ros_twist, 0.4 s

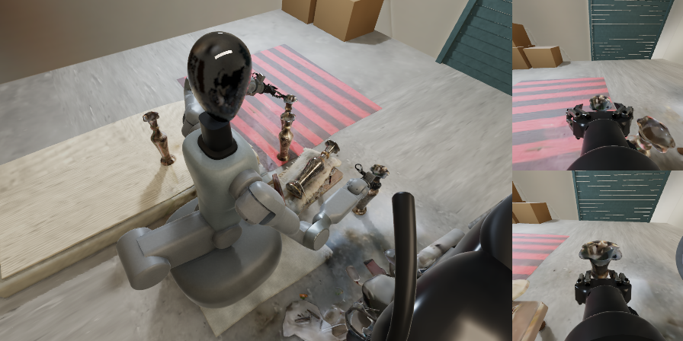R 785 -211 302, 84 12 -53, 15 -99 0, 52. L 714 570 439, 86 -3 -50, -3 -100 0, 96. Camera -247 -588 1479, 35 53 -78, 84 -55 0

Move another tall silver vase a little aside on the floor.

right_twist: {linear: {x: -0.114, y: -0.009, z: 0.008}, angular: {x: 0.00, y: 0.00, z: -0.01}}
right_gripper: {position: 0.011}
left_twist: {linear: {x: 0.000, y: 0.000, z: 0.000}, angular: {x: 0.00, y: 0.00, z: 0.00}}
left_gripper: {position: 0.096}
